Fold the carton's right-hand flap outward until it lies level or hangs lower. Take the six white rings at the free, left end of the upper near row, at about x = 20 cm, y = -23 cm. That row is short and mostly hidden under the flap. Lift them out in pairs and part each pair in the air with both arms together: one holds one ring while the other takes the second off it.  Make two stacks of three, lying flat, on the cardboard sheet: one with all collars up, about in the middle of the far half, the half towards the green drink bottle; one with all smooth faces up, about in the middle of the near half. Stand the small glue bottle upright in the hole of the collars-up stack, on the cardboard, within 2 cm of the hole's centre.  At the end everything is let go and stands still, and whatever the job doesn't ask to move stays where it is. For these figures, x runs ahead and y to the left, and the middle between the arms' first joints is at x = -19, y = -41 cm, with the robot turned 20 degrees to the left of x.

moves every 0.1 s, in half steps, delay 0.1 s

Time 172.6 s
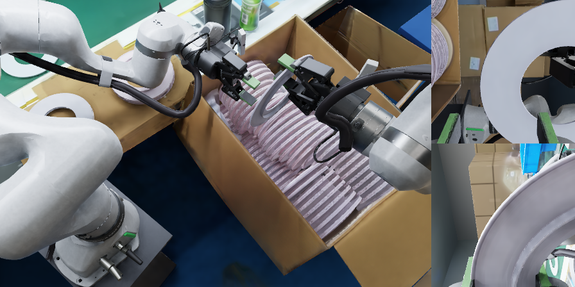C565 R531637356428500569500600500049e559556224 L526674361572500431500400501070e383622356

L533498474499508499500
L550498463497512497500
L564498454497512497500
L570498455499512496500
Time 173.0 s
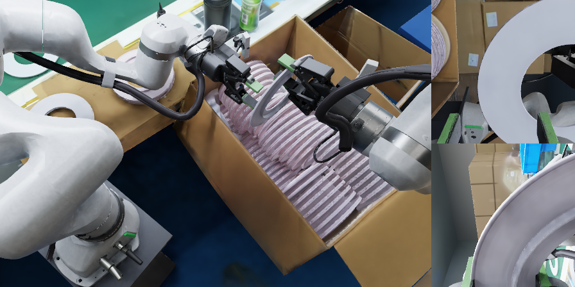C565 R531637356428500569500600500049e559556224 L528674357570499429500400501070e385622357

L564498460497508494500
L553494466496504496500
L539494479
L527492485
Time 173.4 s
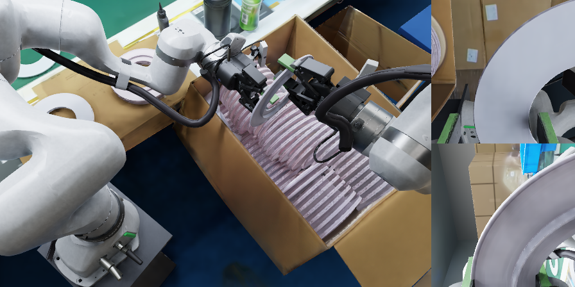C565 R531637356428500569500600500049e559556224 L536675350567499425500400501070e391623361

L519492493e510508507
L514492497e508506506
L513494502
L511498500
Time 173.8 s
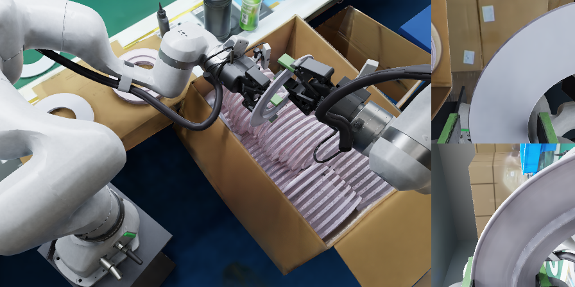C565 R531637356428500569500600500049e559556224 L538674348567497426499400502070e391624362

L510498502
L510498502
L508498503500500497460
L507498504501500499460
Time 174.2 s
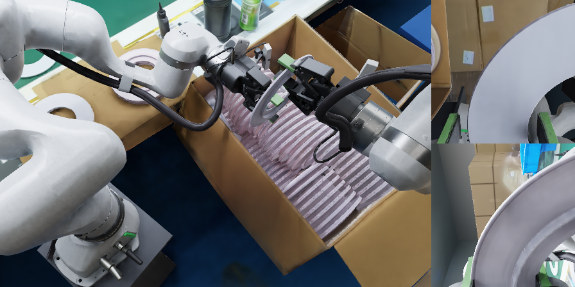C565 R531637356428500569500600500049e559556224 L538674348567497426499400502069e392624362

L506500506499500499460
L503498506499500499460
L501498504499500499460
L500498506499500499460
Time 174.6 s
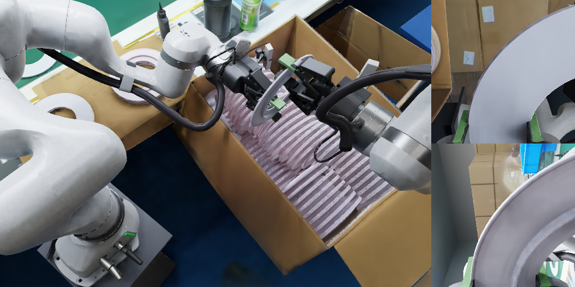C565 R531637356428500570500600500049e559556224 L539674348567498426498400502049e392624363

L500498506
L500498506
L500498506
L499498504
R496500499 L499498504
R496500499499500501523 L499498504
R496500499499500501523 L499500504
R496502499499500501523
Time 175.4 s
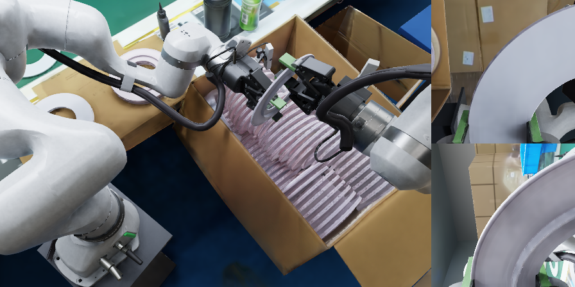C565 R531637356428500570500600500057e559556224 L539674349567497426498400502049e392625363

R497502500500500500515
L496500487
R504500501 L495502483
R504500501 L493502484
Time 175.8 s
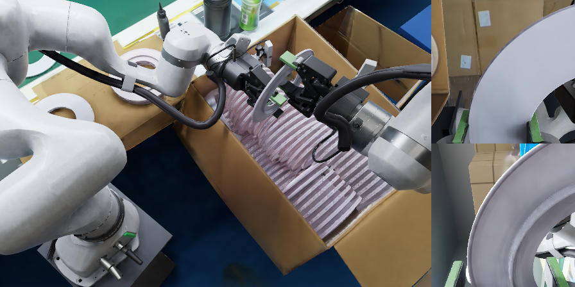C565 R530637356428500569499600500072e559556224 L540673350568495426496400503049e392626363

R504500501 L495504486
R504500501 L495504489
R504500501 L494506491
R504500501 L496506496
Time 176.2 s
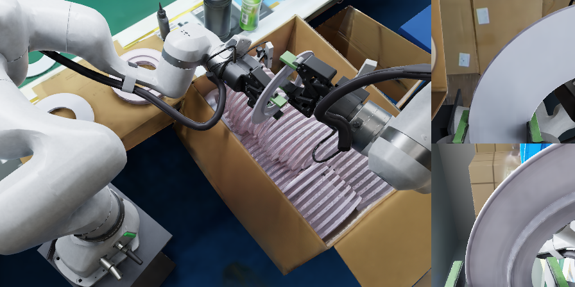C565 R530637356428500569499600500072e559556224 L540673349567495426496400504049e392626363

L496506499
R509500494 L487506510
R514500486 L478504518
R533500465 L456502532506500506490
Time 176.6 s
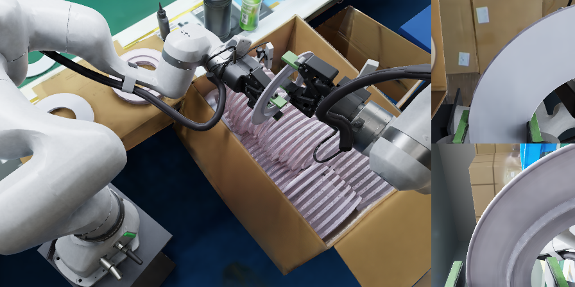C565 R532637356428500570499600500072e560556224 L539673349567495426496400504049e391626362

R549498444 L434498544507500507490
R556496432 L424496548508502509490
R564494419 L412496541511502514490
R564492413500496494500 L408496531517502520490
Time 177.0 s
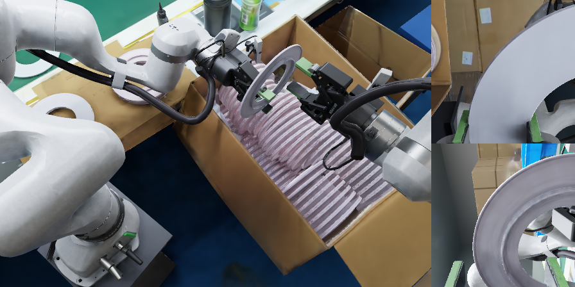C565 R539638352430498571498600500072e560556222 L532673354568497427498400502049e387622359

R560492412500494494500 L409494521519500523490
R552492416499494496500 L404494510522500526490
R545494420497494497500 L400494502524500527490
R541494427497494497500 L400496500522502529490
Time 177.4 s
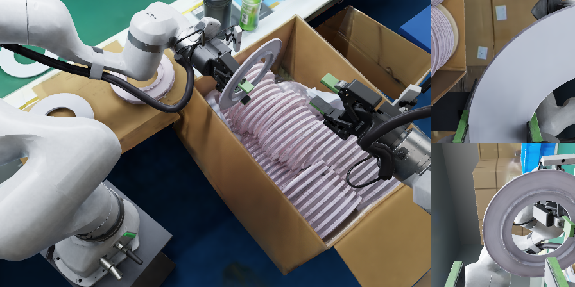C565 R550638341430498572499600501072e561554217 L517671359569510429507400493049e380611350

R525496442497494497500 L397496500522500529490
R512494455497494497500 L398498501522500529490
R502494465497492497500 L402498503522500529490
R495496472497492497500 L401496504522500529490
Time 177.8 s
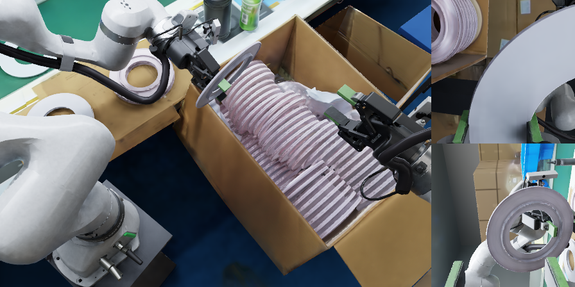C565 R555638336431498572499600501072e561553215 L504671360569523431517403485049e375600340

R495496474496492499500 L399496505522500529490e489422411
R495496477496492499500 L402496505522500529490e493428412
R495496477496492499500 L401496507522500529490
R495496477496494499500 L401494507522498529490
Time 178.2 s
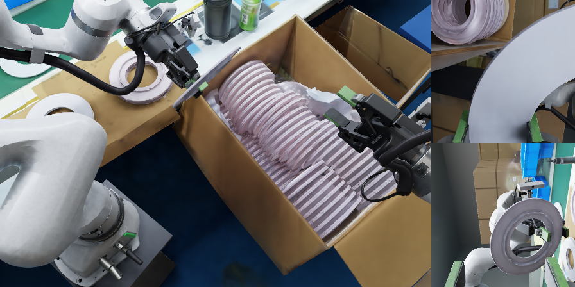C565 R555638336430498572499600501072e561553214 L490670361566538435529408475049e372589327

R496496479496494499500 L404494507521498527490
R496494482 L401494507519498529490
R497494486 L399494508519500529490
R496496493 L402494511519500529490
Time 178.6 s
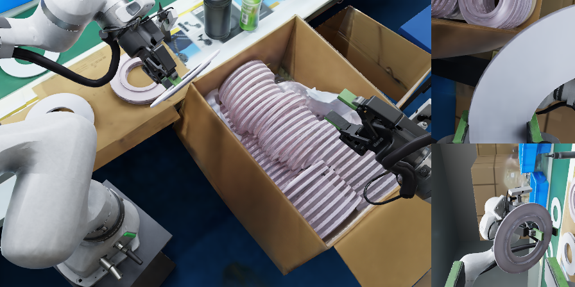C565 R555637333429500570499600500072e560553213 L474669362561554442542416466049e372581312

R497498497 L401494512521500527490
L401494512521498527490
R497504503 L404492512519498526490
R500504503 L404500512518498524490
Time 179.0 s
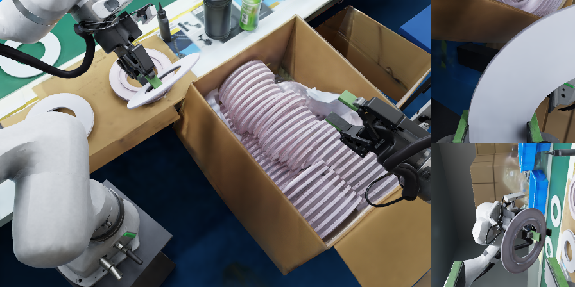C565 R554637333428500570500600500072e559553212 L461669364556565448551424460049e373576302

R501504504 L404508512517500523490
R501502504 L406514513515500521490
R501502504 L406518513517502520490
R501502504 L405520514517502520490
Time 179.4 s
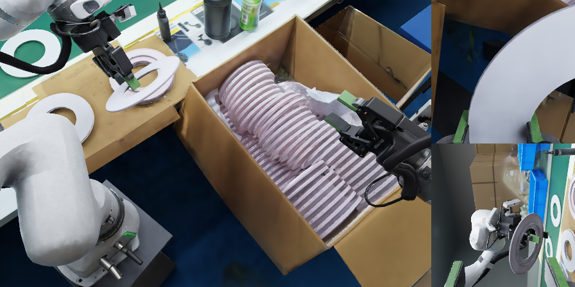C565 R554637333428500570500600500072e559553212 L446672365549575456561435455049e375574291

R501502504 L408520514518504519490
R501502504 L405520517518504519490
R501502504 L404522518518504519490
R501502504 L406522521518502519490
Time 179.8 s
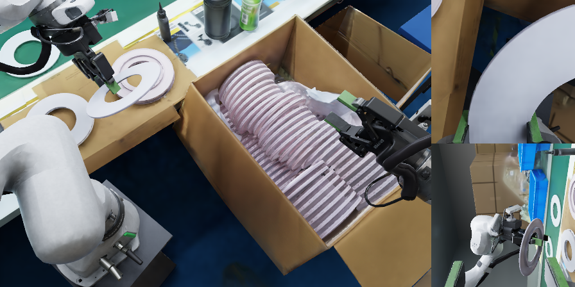C565 R554637333428500570500600500072e559553212 L432676366542582462567443452049e376573285

R501502504 L405524522519502520490
R501502504 L405524522519502520490
R501502504 L408524522519502520490
R501502504 L405524522518502519490
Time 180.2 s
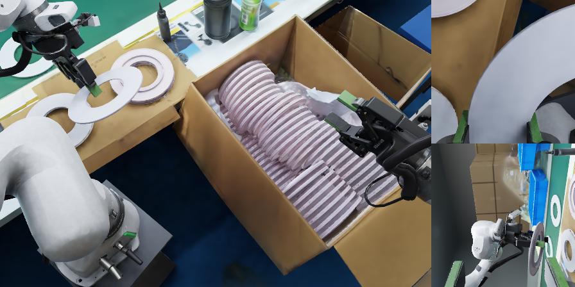C565 R554637333428500570500600500072e559553212 L421679368536588468572452449049e377572281

R501502504 L402524522519504520490
R501502504 L402524522518504519490
R501502504 L401526521518504519490
R501502504 L398526521518502519490
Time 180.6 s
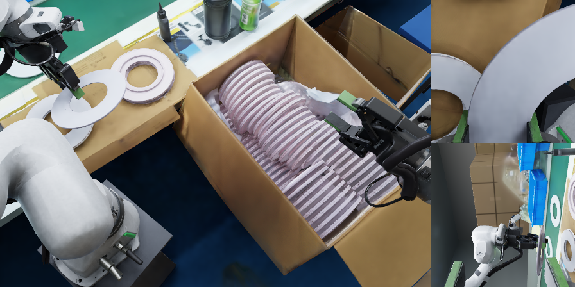C565 R554637333428500570500600499072e559553212 L406684370527593476577465447049e379571277

L401526521518502519490
L401526521518502519490
L401524521515502519490
L399524519515504519490
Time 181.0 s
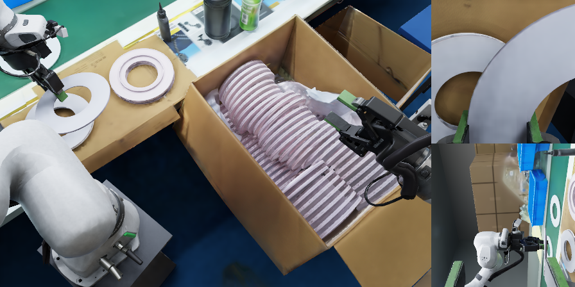C565 R554637333428500570499600499072e560553213 L393689371519597485580475446049e381571274

L398524521517504520490
L398522521517504520490
L403520521515502519490
L420514518511502517490
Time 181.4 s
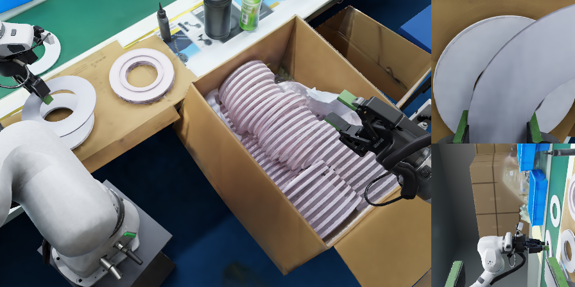C565 R554637333428500570499600499072e560553213 L381693373512599492582486445049e381570274

L436518517510504516490
L449520516508504514490
L459522515508504514490
L467522515507504513490
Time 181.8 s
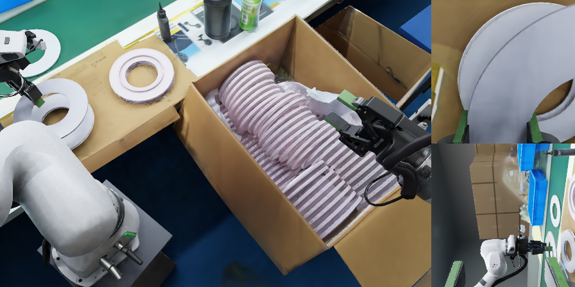C565 R554637333428500570500600499072e560553213 L374697373507600497583492445049e382570274

L474518517504504513490
L477516517503502511490
L480514517503500511490
L480514517503500511490
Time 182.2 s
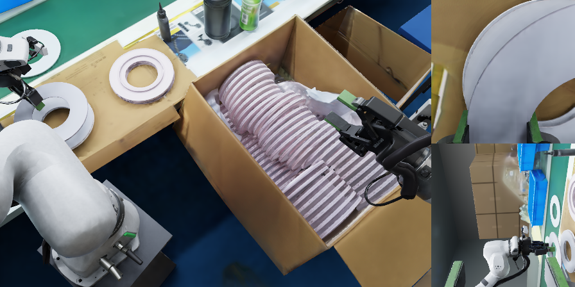C565 R554637333428500570500600500072e560553213 L374700373505600499583495444049e381570276

L480514514503500511490
L480508514504500510490
L480502514503500509490
L480498514501500507490
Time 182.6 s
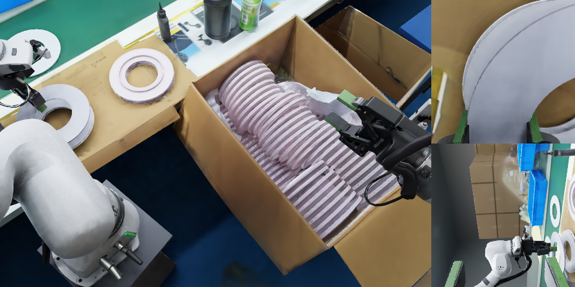C565 R554637333428500570500600500072e560553213 L374702373504600500583497444049e381570277

L480496514500500508490
L479496515500500508490
L479496515500500508490
L480496514501500507490
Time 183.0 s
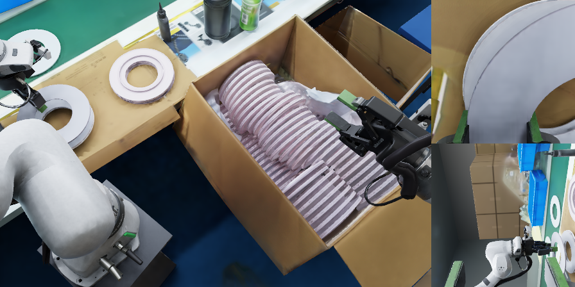C565 R554637333428500570500600500072e560553213 L374703373503600500583498444049e381569278

L483496511
L487496507
L491498503
hold
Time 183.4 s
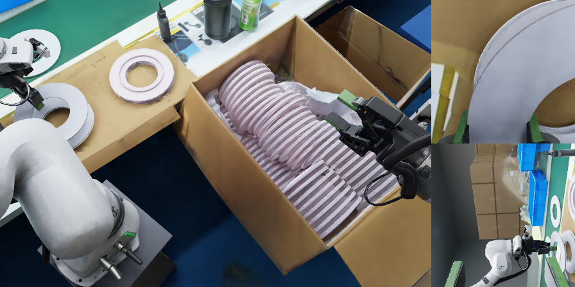C565 R554637333428500570500600500072e560553213 L371702375500600500583500444049e382569279

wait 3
L504500501
L504500501
L504500501
L504500501
L504500501
L504500501
L504508501
L503518503
L503530503
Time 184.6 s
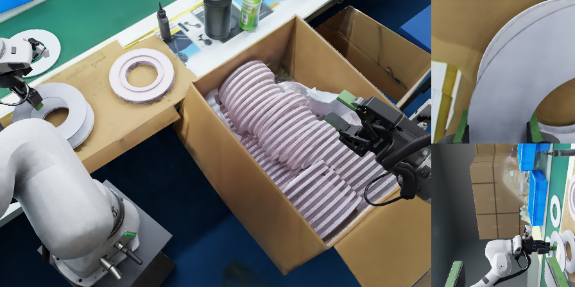C565 R554637333428500570500600500072e560553213 L371703375500600500583501444049e382569280

L501540504
L500536506
L498528507
L496518507
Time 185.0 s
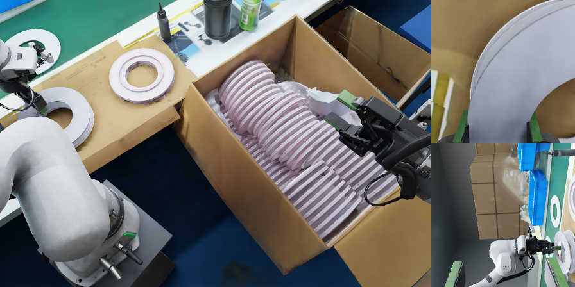C565 R554637333428500570500600500072e560553213 L372708375500600500582500443049e380570283

L496510507
L494506506
L496502507
L496502507
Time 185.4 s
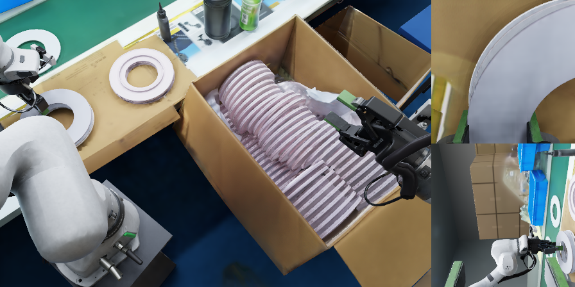C565 R554637333428500570500600500072e560553213 L371710375500600500582500443049e379570285

L496500507
L496500507
L498500507
L500502506501500499520
L503502503500500497520
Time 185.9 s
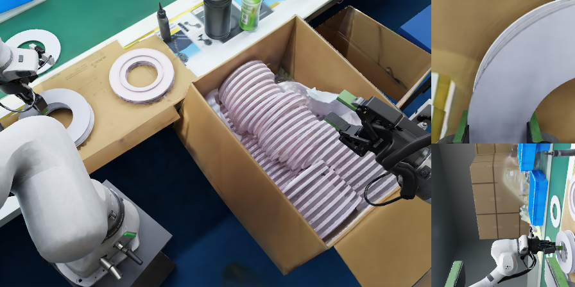C565 R554637333428500570500600500072e560553213 L371710375499600500583501444049e379571284

L504502501500500497520
L503500500499500499514
hold
L499500496
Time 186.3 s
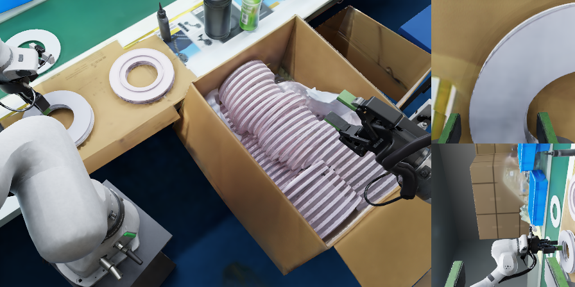C565 R554637333428500570500600500072e560553213 L371710376501600501583500444070e378572284

L499500496
L499500496
hold
hold
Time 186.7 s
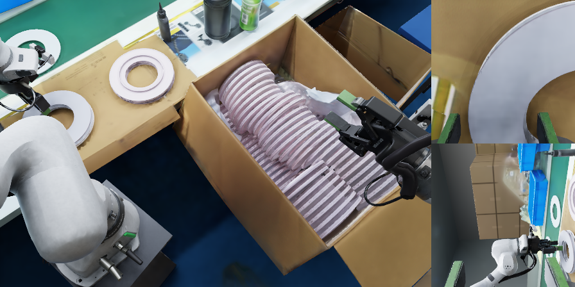C565 R554637333428500570500600500072e560553213 L371710376500600500583500444070e378572284

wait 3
L500480500
L500460500
L510432504503496500490
L520412506504492499490
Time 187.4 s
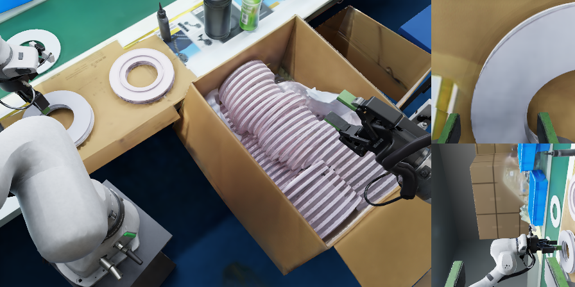C565 R554637333428500570500600500072e560553213 L371707377500600500583500444070e378571283

L541424511510486499490
L562444512511482497500
L580466514511478497500
L592476520514474497500
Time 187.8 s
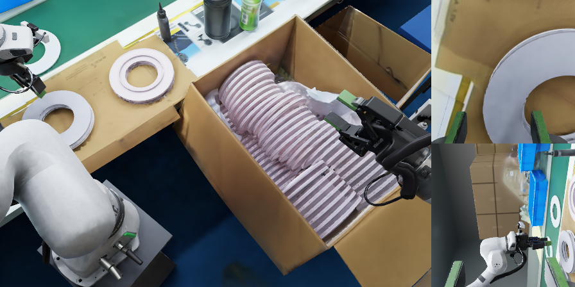C565 R554637333428500570500600500072e560553213 L376694382499600507587505451059e383568278

L593480524514474497500
L589482523513472499500
L583484520513472499500
L580486520513472502500
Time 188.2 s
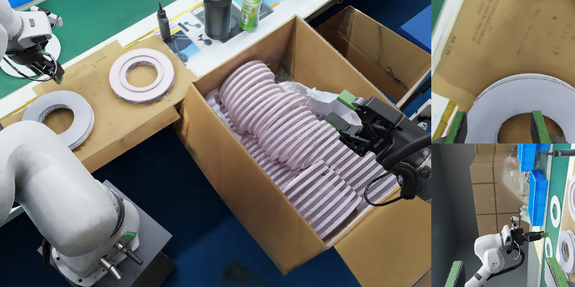C565 R554637333428500570500600500072e560553213 L388689389499599516592507462059e386566277

L577488520513472502500
L576492518511472503500
L575494517511472503500
L573496518511472503500
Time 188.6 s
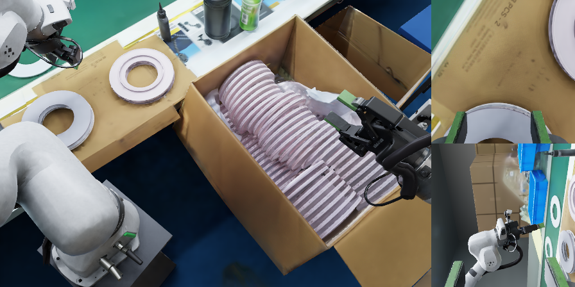C565 R554637333428500570500600500072e560553213 L400683396497597525597509476059e391563279

L573498518511472503500
L572500520510474504500
L570502521510474504500
L569504522511474506500
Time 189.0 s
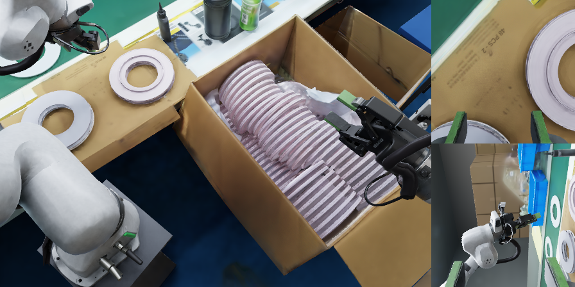C565 R554637333428500570500600500072e560553213 L413676403493594533599510493059e398558283

L567512524513474504500
L567520527513474504500
L567530529513474504500
L569538534511474506500
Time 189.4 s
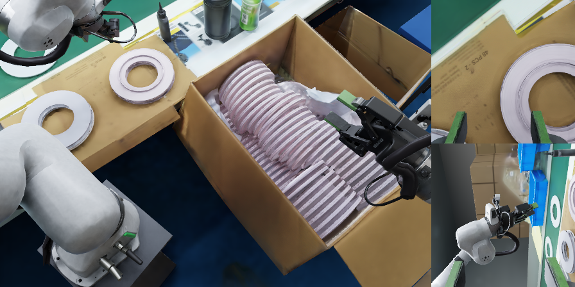C565 R554637333428500570500600500072e560553213 L424673408489591540599509506059e405555287

L569542537511474506500
L570546538511474506500
L571548539510474504500
L574550539510474504500
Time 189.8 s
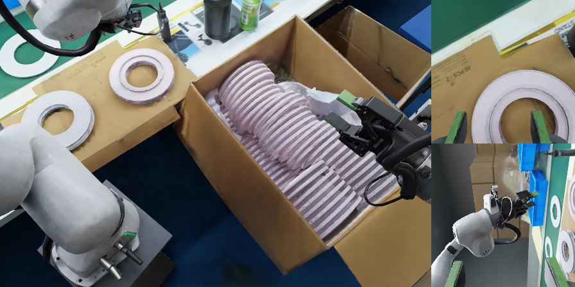C565 R554637333428500570500600500072e560553213 L435672414482587546597509522059e415552295

L576550541510474504500
L576550541510474504500
L574550539511474506500
L573552538510474507500
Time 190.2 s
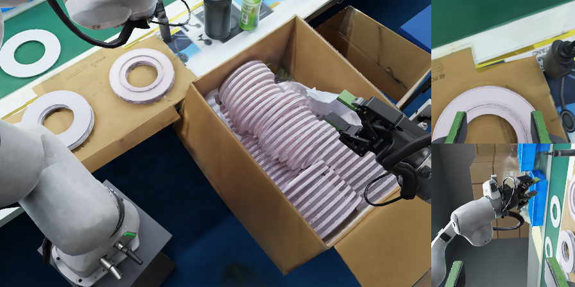C565 R554637333428500570500600500072e560553213 L449673422476582551592504538059e428552305

L570552538510474507500
L563554534510476507500
L546554522504482507500
L536556518501484507500
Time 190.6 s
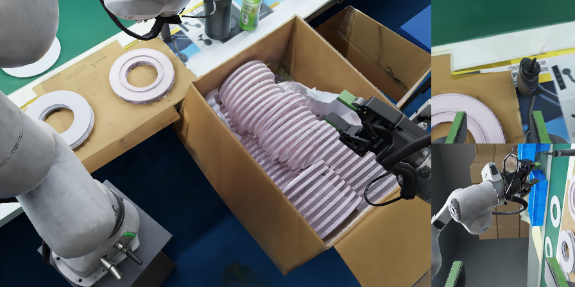C565 R554637333428500570500600500072e560553213 L460673429469577555587500549059e438553311

L528556512500484506500
L523556506499484504500
L523556500496486504500
L518558496496488504500
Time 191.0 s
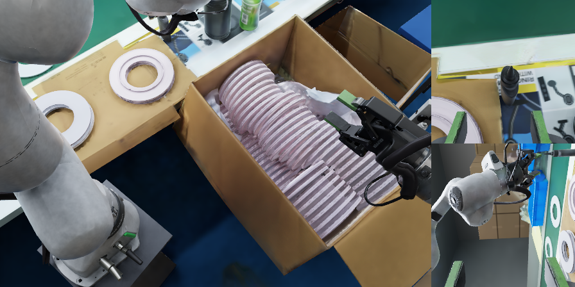C565 R554637333428500570500600500072e560553213 L465673433465574557584498554059e443554314

L511558492493490504500
L507558490493492504500
L506558489493492504500
L507558490493490504500
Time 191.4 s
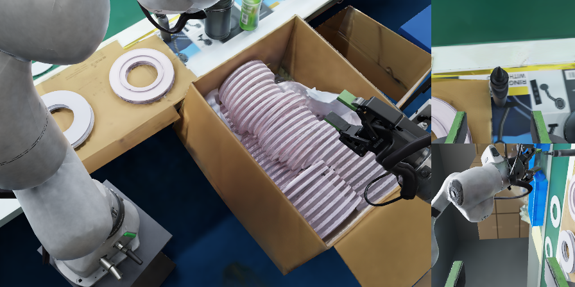C565 R554637333428500570500600500072e560553213 L468673435464573558583497556059e447555316

L509558489493490504500
L507560487493492504500e533518529
L502560484491494506500
L496560482490496504500
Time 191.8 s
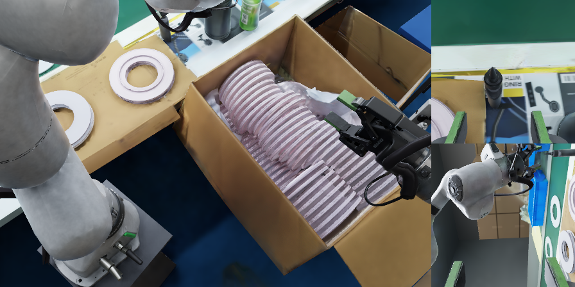C565 R554637333428500570500600500072e560553213 L470672436462572558581496558059e448556317

L489560483490496504500
L486560483489496503500
L488560481489498503500
L490556481489498503500
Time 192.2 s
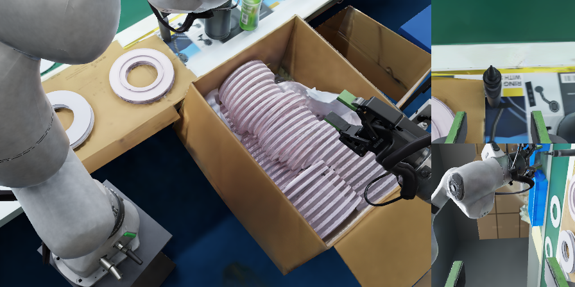C565 R554637333428500570500600500072e560553213 L470674436461572557580497559059e449557318

L496544484491500503500
L502524490
L504506496
L503494500
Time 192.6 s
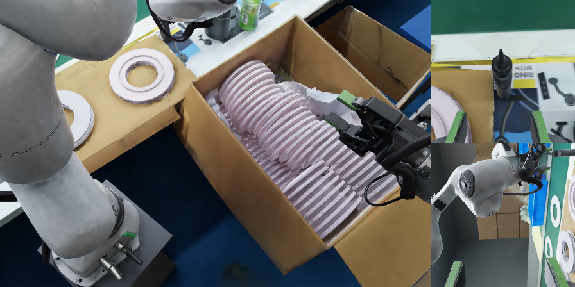C565 R554637333428500570500600500072e560553213 L469681434459574553580501560059e452558320

L501490501
L499488501
L499490501
L499490499
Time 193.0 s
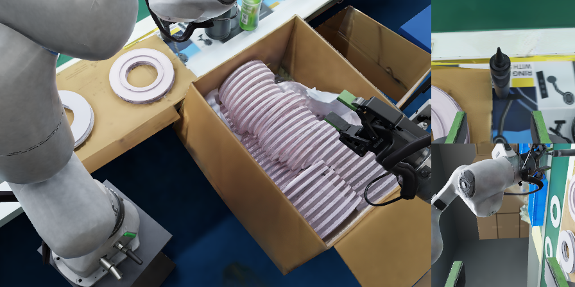C565 R554637333428500570500600500072e560553213 L469681434459574554580500560059e452558320

L499492499
L497494497
L497496497
L496498496
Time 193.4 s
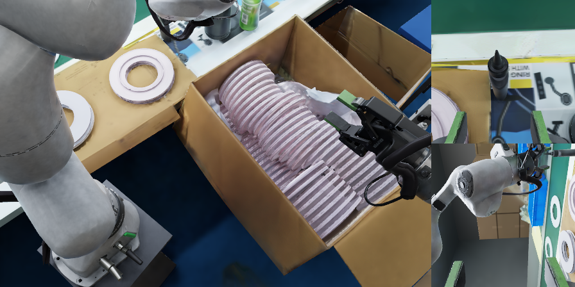C565 R554637333428500570500600500072e560553213 L469680434460574554580500560059e452558320

L496502496
L497502494
L497502494
L497502494
